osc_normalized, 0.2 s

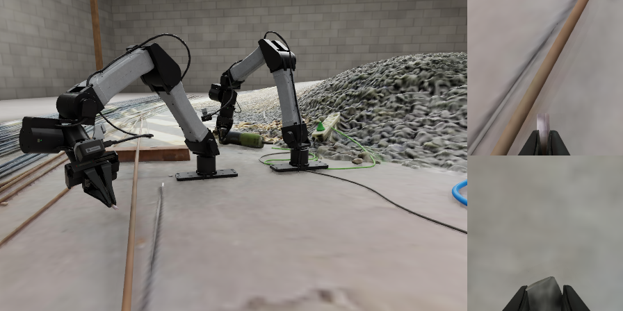R 302 48 78, 4 21 -98, 97 -22 -1, 20. L -395 423 83, -67 -43 -60, -44 88 -14, 6. Camera -1052 344 304, 95 -24 -21, -25 -97 -1

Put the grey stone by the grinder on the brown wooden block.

[-0.011, 0.130, 0.009, -0.001, 0.005, 0.060, 0.69, 0.134, 0.010, -0.003, -0.009, -0.098, -0.136, 0.98]
